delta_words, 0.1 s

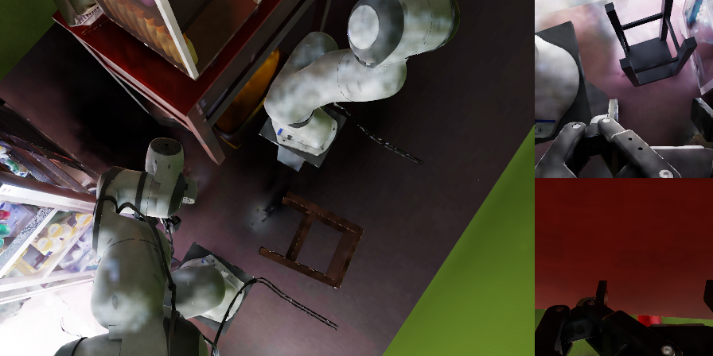R -51 825 882, -43 87 24, -49 0 -87, 88. L -318 1101 50, -27 84 -47, -70 17 69, 69. Camera 1686, 0 99 17, 100 0 0

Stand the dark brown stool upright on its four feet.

L right 30 down 16 away 4 tipnear 5 cw 12 tipleft 1 open 1
